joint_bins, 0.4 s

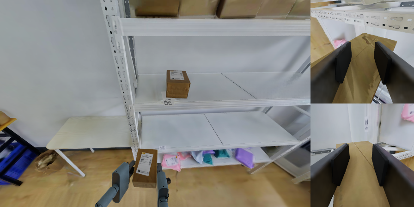R joints 107 -94 -141 -77 105 -46 -3, 456 -33 149, 94 7 -34, -34 2 -94, 37. L joints -81 -83 141 -115 50 43 -141, 467 129 153, 79 -32 -52, 54 -4 84, 38. Base. Camera 168 -1 883, 80 -1 -61, 0 -100 1

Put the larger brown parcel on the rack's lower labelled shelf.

128 128 128 128 128 128 128 104 128 128 128 128 128 128 128 104 139 119 121
